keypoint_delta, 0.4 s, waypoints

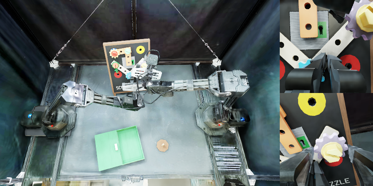R 24 725 529, -11 44 89, 97 25 0, 54. L -28 784 528, -9 7 99, 100 2 9, 0. Camera 962, 0 90 44, 100 0 0

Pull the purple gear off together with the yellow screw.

R502492478540510500460490500 L498495502496502500496502500
